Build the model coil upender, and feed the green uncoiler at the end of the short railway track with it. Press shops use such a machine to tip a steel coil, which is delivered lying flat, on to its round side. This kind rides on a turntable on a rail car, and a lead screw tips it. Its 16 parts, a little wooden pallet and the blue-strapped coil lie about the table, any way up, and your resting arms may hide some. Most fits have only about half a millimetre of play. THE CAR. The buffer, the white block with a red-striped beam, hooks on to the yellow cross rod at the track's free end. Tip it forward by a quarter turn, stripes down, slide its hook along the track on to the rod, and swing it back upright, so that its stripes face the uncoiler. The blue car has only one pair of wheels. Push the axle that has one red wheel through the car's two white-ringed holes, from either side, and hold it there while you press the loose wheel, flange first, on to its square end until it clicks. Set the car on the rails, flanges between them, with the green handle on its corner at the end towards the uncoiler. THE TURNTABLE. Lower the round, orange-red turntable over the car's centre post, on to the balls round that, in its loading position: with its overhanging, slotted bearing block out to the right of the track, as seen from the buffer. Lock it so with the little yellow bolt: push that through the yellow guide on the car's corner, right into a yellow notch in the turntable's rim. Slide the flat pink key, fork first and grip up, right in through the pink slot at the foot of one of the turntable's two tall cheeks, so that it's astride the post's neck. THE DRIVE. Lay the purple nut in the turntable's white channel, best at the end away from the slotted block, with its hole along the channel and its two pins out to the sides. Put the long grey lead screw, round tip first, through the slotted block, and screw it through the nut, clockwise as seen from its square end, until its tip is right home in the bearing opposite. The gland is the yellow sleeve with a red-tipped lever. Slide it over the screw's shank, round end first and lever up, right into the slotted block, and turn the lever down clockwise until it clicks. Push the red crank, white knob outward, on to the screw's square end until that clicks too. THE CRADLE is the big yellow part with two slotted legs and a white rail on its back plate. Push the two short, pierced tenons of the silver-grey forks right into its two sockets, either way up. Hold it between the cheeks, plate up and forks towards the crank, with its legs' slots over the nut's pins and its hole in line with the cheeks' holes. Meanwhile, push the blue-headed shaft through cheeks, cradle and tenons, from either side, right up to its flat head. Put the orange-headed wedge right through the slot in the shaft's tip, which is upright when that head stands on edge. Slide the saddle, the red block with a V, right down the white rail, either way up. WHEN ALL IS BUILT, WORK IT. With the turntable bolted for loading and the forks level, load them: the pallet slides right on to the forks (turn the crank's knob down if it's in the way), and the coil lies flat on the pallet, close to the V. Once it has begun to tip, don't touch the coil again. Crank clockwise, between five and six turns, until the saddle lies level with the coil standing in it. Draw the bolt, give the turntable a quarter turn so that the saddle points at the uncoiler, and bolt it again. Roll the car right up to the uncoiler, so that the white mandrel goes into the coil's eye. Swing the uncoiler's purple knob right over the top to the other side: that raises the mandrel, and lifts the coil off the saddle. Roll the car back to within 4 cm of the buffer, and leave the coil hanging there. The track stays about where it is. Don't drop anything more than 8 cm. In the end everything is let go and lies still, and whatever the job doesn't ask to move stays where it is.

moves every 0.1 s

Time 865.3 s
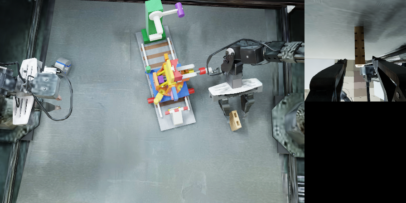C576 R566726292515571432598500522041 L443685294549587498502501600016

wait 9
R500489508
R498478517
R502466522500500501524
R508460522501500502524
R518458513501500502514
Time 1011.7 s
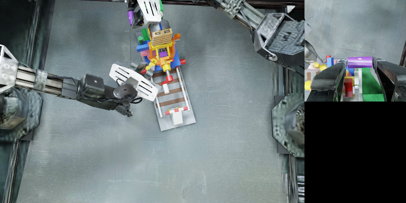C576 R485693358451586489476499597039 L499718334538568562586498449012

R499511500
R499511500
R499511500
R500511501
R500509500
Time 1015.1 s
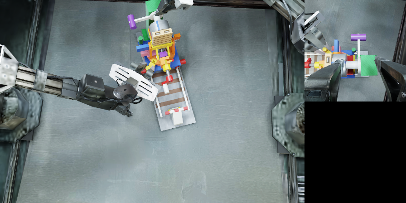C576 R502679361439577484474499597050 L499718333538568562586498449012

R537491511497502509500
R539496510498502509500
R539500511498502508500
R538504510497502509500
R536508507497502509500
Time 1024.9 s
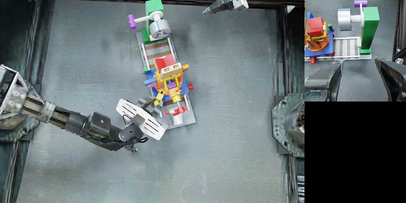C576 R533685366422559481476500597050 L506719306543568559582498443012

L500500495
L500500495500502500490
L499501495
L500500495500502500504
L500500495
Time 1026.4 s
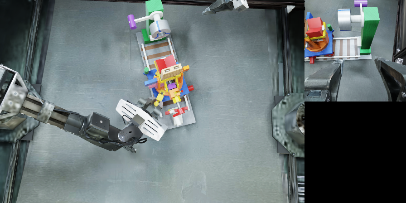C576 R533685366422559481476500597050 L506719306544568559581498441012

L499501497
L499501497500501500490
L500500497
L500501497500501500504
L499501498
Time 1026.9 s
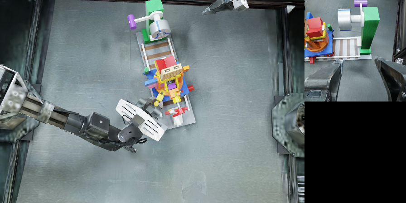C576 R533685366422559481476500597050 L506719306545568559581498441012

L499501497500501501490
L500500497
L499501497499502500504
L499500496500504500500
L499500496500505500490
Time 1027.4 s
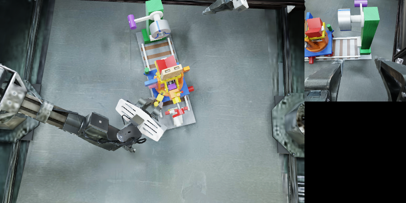C576 R533685366422559481476500597050 L506719305546568558580498439012

L499501497500505500490
L499501497500506500504
L498501498500506501500
L498501498500506501490
L498501499500505501490
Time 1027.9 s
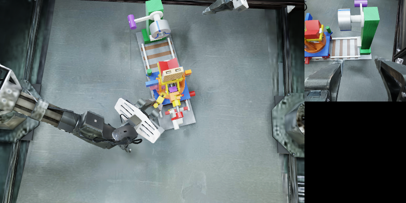C576 R533685366422559481476500597050 L506719304551568554574497433012

L498501500500504501504
L498502502
L498502502
L498502502500500501490
L498502502
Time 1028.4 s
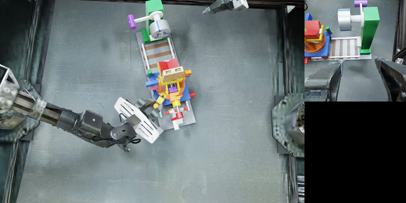C576 R533685366422559481476500597050 L506719304552568552573497432012

L498502502501500501504
L497502502
L498502502
L498502502500500501490
L498502503
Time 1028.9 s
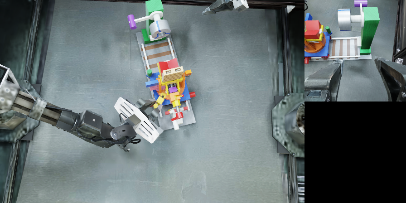C576 R533685366422559481476500597050 L506719304552568552573497432012

L498502503500500501504
L498502502
L498502502
L498502503500500501490
L498502502
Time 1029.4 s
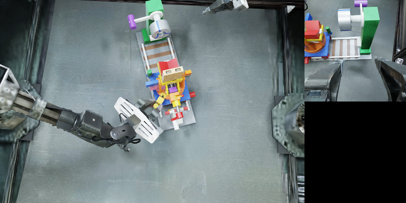C576 R533685366422559481476500597050 L506719304552568552573497431012

L498502503500500501504
L498502503
L498502503
L497502502501500501490
L498502503
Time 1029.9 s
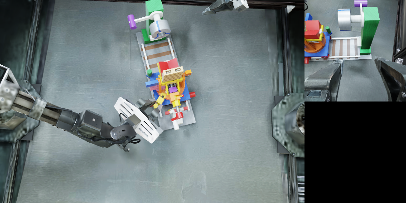C576 R533685366422559481476500597050 L506719304552568552573497431012

L498502502500500501504
L498501503
L498502503
L498502503500499501490
L498502503
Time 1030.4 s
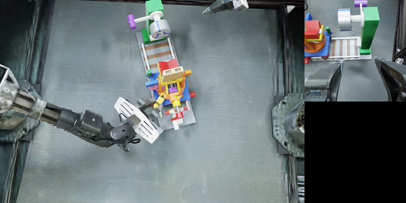C576 R533685366422559481476500597050 L506719304552568552572497431012

R493510494500500501460 L498501502500498500504
R486520487500500502460 L498501503501496501500
R481528480500499502469 L498501501500495501500
R480532476499499501489 L499501502500494500490
R485526482 L498502502500495500490
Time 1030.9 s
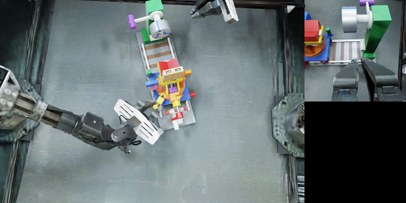C576 R527693361420557481476498597002 L505719303550568554575498433012

R488528483 L499501504500495500504
R489533480 L500501505500494500500
R489533479 L500501505500494500500
R491534477499500498500 L500501505500494500490
R493537476500500497500 L500501505500494500490
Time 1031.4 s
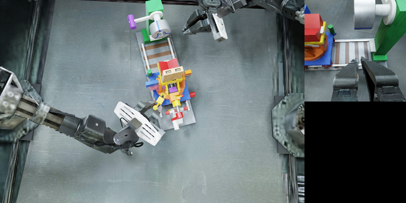C576 R523705353420557482476498597002 L505719302547568556578498437012

R495534477500500496500 L500501505500494500504
R497535476499500496500 L500501506500495500500
R499534477499500496500 L499501506500496500500
R501531479499500496500 L500501505500497500490
R500526482499500496500 L500501505
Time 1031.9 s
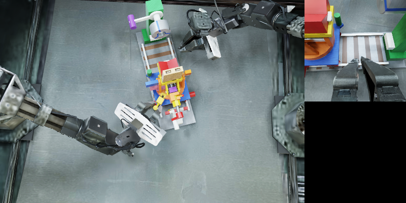C576 R521716345423561483477497597002 L505719302546568557579498439012

R500524484499500496500 L500501506500497500504
R500521485500499496500 L500501505
R501519487500499497500 L500501506
R501513491 L500500506
R500512492 L500500506
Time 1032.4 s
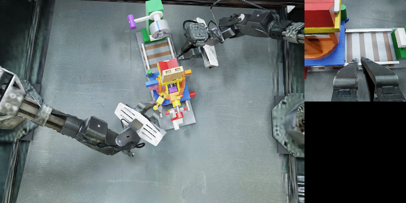C576 R521722341424563484477497597002 L505719302546568557579498439012

R499512492 L500501506499498500490
R498513490 L500501506500498500504
R498513490 L500500505
R498513490499499497500 L500500506
R499511491499499497500 L500500506
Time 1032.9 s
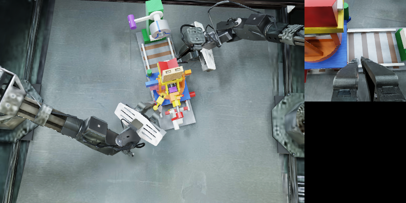C576 R519724339424563484477497597002 L505719302546568557579498439012

R500509494 L500501506500498500490
R501508495 L500501506
R502507496 L500500506500498500504
R502507496 L500500506
R502507496 L500500506
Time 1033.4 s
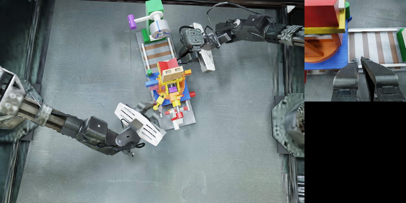C576 R519725339425564484477497597002 L505719302546568557579498439012

R501506495 L500501506
R502506496 L500500506
R502506495 L500500505
R502506496 L500501505
R502506496 L500501504
R501506495 L500500505
R502507495 L500500505
R502506496 L500500505
R502506496 L500501505
R502506496 L500501505
R501506495 L500501505
R501506495 L500500505
R502506496 L500500504
R502505496 L500501506
R502505496 L500500504
R501504497 L500501504
R501505497 L500500505
R501504497 L500501505
R501504497 L500501505
R501504497 L500501505
R501505495 L500501505
R501505494 L500501505
R501505494 L500500504
R500504494 L500500505
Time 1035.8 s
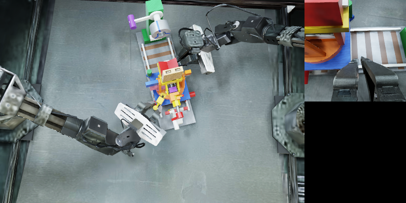C576 R519726337425564483477498597002 L505719302546568557579498439012

R501504495 L500500504
R501503496 L500501505
R501502496 L500501504
R500502497 L501500504
R501502497 L500501505
R500501497 L500501504
R501502497 L500501505
R500502497 L500501505
R501502497 L500501504
R500501498 L500501504
R501502497 L500501504
R501502496 L500500504
R500501497 L500501504
R500501497 L500501504
R501502496 L500500505
R500501497 L500501505500498500490
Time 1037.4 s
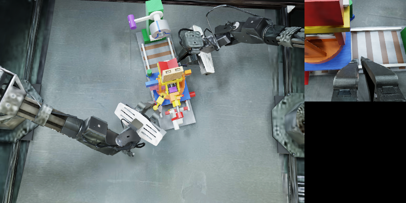C576 R519726337425564484477498597002 L505719302546568558579498439012

R501502497 L500500504500499500504
R500501497 L500501504
R500502496 L500501503
R501502496 L500500503
R501501497 L500501504
R500501498 L500501504
R501502497 L500501504
R500501497 L500500505
R500501498 L500501504
R500502497 L500501504
R501502497 L501501504
R500501497 L501500506
R501501498 L502500507
R500501497 L502500508
R500501497 L502500509
R500502497 L503501510
R500501497 L503500511
R501501497 L503500511
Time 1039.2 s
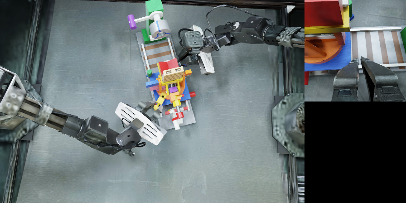C576 R519726337425565484477498597002 L506719303546568557579498439012

R500501497 L503500511
R501502497 L502501511
R500501497 L500500500500500500500
R501501497 L500500500
R500501497
R500502496
R500502496 L500501500500500500514
R500501497 L500500501500500500508
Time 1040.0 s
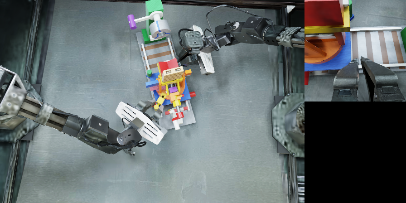C576 R519726337425565484477498597002 L506719303545568557580498439018

R501502497
R501501497
R501502497
R500501498
R500501497
R500501498 L499500498500497500500
R501501497 L498499497500494500500
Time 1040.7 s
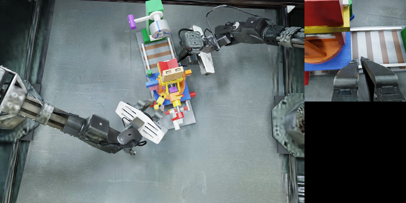C576 R519726337425565484477498597002 L506719304544568558581498441020

R500501498 L498499495500491500500
R500501498 L498498491500490500500
R501502497 L499498490500494500500
R500501497 L499498493
R500501497 L500499495
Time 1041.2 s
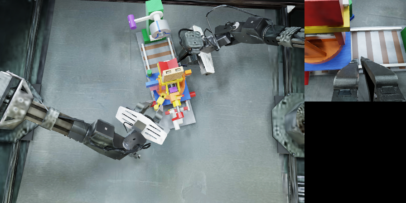C576 R519726337425565484477498597002 L505719303537568563587499450020

R500501498 L501500496
R500501498 L501499496
R500501498 L501499495
R500501497 L501498496
R500501498 L502498495
R501502497 L501499496
R500501498 L501499497
R500501498 L500500497
R500501498 L501499497
R501501497 L501499497
R500501497 L500500497
R500501498 L501499497
R501501497 L500500497
R500501498 L500499497
R500501498 L500500496
R501502497 L500500497
R500501498 L500500497
R500501498 L501499497
R500501498 L500500497
L500500497
R500501498 L500500497
R500501498 L501499497
R500501498 L501499497500501499489
R500501498 L500499498500500499489
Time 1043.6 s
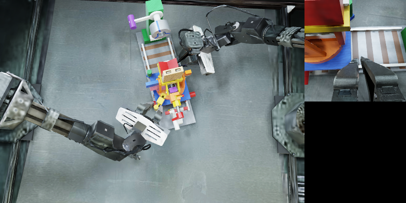C576 R519726337425565484477498597002 L505719302538568563587498450014

R500501498 L500500499500500500494
R500501498
hold
hold
L500500499500501500507
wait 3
L500500501
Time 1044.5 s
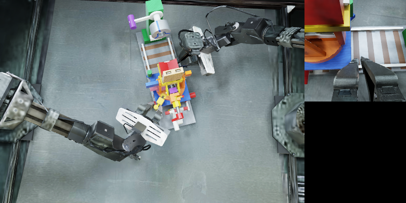C576 R519727337426565483476498597002 L505719302538568563586498450013

L502500502
L501501504
L502500505
L502500506
L502500507
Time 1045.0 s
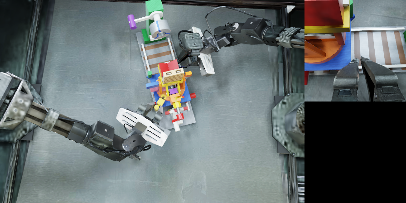C576 R519727336426565483476498597002 L506719302539568562586498449013

L502500508
L503500508
L503500509
L503501508
L503500509
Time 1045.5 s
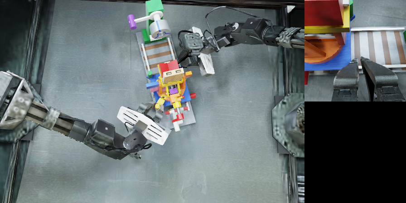C576 R519727336426565483476498597002 L506719303539568562586498449013

L503500509
L502500508
L502500506
L501501506
L502500507
L502500506
L501501506
L501500507
L501501506
L501501506
L501501506
L501501506
L501501506
L501501506
L501501506
L501501506
L501501506
L500500500
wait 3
L500500502
L500500503
L501499503
L501499505
L501499505
L501499506
L502499507
L502499507
L502499506
L502499508
L502499507
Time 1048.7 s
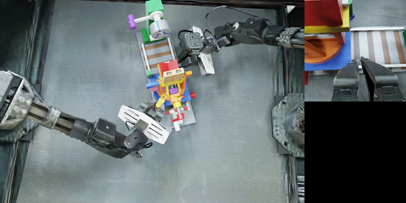C576 R519727336426565483476498597002 L507719304539568562586498449013

L502499507
L501499508
L501500507
L501499508
L501499507
L501499508
L502499507
L501499508
L502499507
L501499508
L500499504
L500499500
L500499501500500500515
L501500501500500500515
L500499501500500500510
hold
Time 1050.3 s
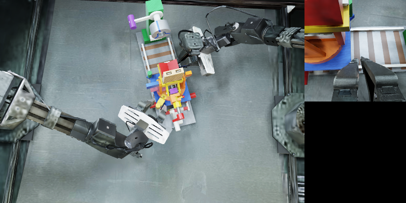C576 R519727336426565483476498597002 L507719304538568562586498449027

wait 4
R501499504 L499495498
R502498506 L498493494
R508491510 L494487489
R514484515 L492481483
R523471519501500502528 L485472476
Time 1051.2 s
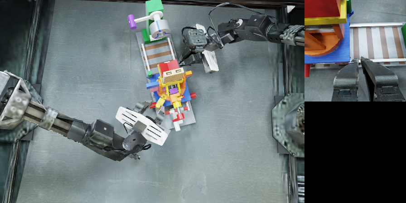C576 R523724338427565482476500597008 L504716301537569563586499450027

R529461519501500502528 L479467473
R534456515501500501517 L469464474
R537456511 L461465478
R532462508 L462472484
R527470505 L466478487
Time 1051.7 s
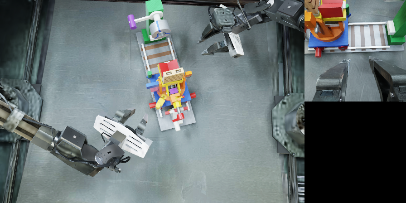C576 R537707343426565482476499597030 L492701293539568562586497449027

R516483503 L478489492
R507492502 L488496495
R501497501 L494501499
R500498502 L495501499
R500498502 L496501499
R500499502 L496501499
R500499502 L496502499
R500499502 L497502499
R500499502 L497502499
R500498503 L497502499
R500499502 L496502499
R500498502 L497501498
R500498502 L497501498
L497501499
R500499502 L497502499
R500498502 L497501498
R499498501 L497501498
L497501499
R500499502 L497501498
L497501499
L497501499
R499498501 L497501498
L497501499
R499498501 L497501498
L497501498
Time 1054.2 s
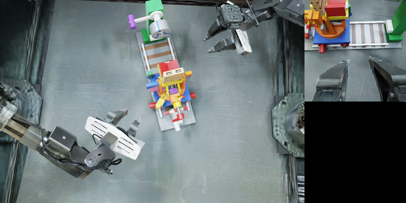C576 R540704344426565482475499597030 L489699292538568562586497449027

R500498502 L500496512499498502479
L503491526497495505479
L503490524497495504489
L503488528496494503500
R499498501 L503486528495494504500
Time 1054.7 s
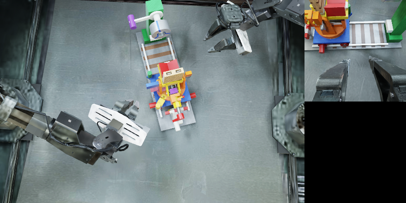C576 R540704344426565482476499597030 L490696300530573561589502454003

L503485529495493504500
L502484533494493503500
L501484533494494503500
L501483535493494503500
L500484538493494503500
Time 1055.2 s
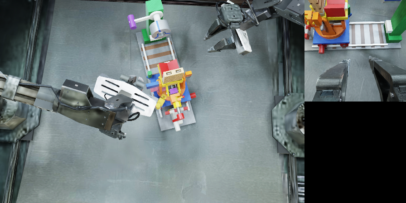C576 R540704344426565482476499597030 L491690315519580557592505462003

L499484538493495502500
L498486537493495501500
L497491537493495501500
L496494538493495500500
L496495537493496499500
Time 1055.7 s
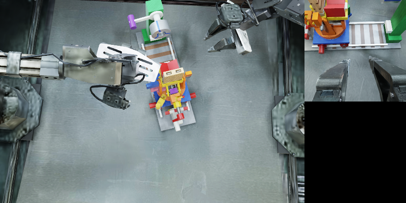C576 R540704344426565482476499597030 L490686332513586550594505467003

L495497538493496499500
L495497539494497498500
L494499536494497498500
L494501532495497498500
L495502526496497498500
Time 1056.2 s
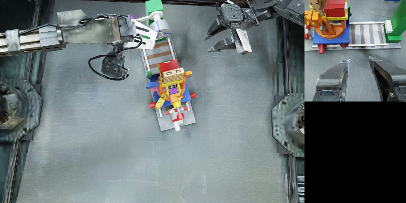C576 R540704344426565482476499597030 L488686348512589543596501472003

L497502520497498498500
L497503516497499499500
L499503510
L500504508
L500505507499500499500
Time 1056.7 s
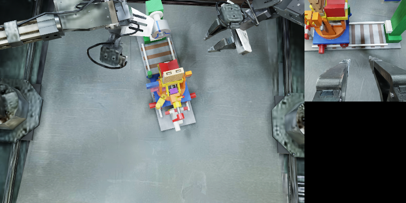C576 R540704344426565482476499597030 L486686354513590541596498473003

L500506507
L499507507498499500500
L497509506
L497509506
L498507504
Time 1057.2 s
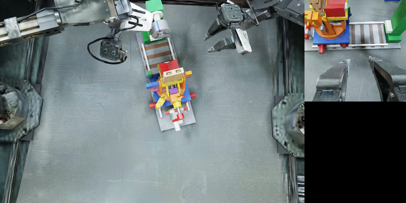C576 R540704344426565482476499597030 L486687358514591540596497474003

L499507501
L500507499
L500507499
L500506499
L499505499
L499506498
L499505499
L499506499
L499506499
L499506499
L499506499
L499506499
L499505499
L499503499
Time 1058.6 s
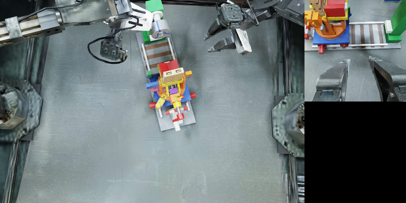C576 R540704344426565482476499597030 L486688358513591540596497474003

L499503499
L499503499
L500503499
L500502500
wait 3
L500503500
L500506500
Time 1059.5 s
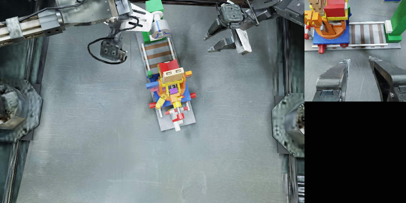C576 R540704344426565482476499597030 L486689358513591539596498474003

L500506500
L500506500
L500507500
L499507501
L499505500
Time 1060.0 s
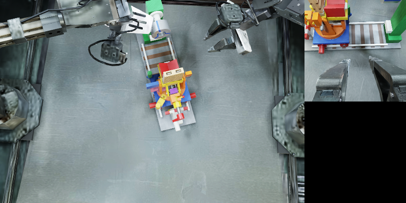C576 R540704344426565482476499597030 L486691358513591539596498473003

L500505500
L499505500
L500505500
L500505500
L500505500
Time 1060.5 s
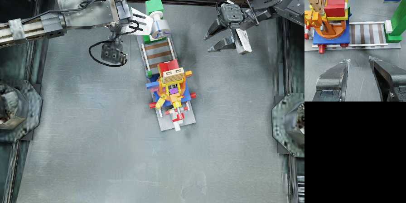C576 R540704344426565482476499597030 L486693358513591539596498473003

L500506500
L499506500
L500504500
L499506500
L500500500500500500500
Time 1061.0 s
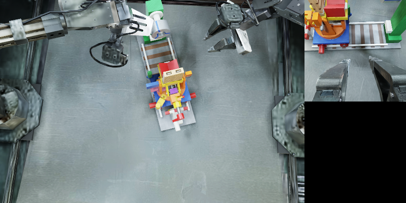C576 R540704344426565482476499597030 L486694358514591539596497473003

hold
L500499500
L500499500
L500497500
L500496500
L500496500
L500496500
L501496500
L500497501
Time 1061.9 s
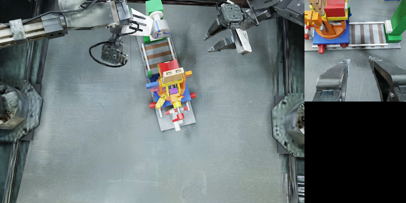C576 R540704344426565482476499597030 L486694358513591539596498473003

L501497500
L502497500
L502496500
L502496500
L501496500
L502497500
L502497500
L501491500
L502485500
